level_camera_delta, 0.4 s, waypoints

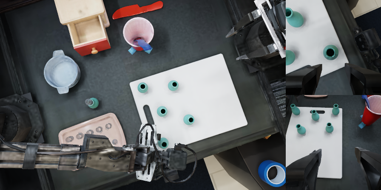R 244 534 178, -70 65 -29, -39 0 92, 61. L 40 673 -107, 35 94 -3, -9 0 -100, 43. Camera 753, 0 100 9, 100 0 0

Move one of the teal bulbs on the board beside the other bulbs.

R500499500500500501500 L521494504499500497501
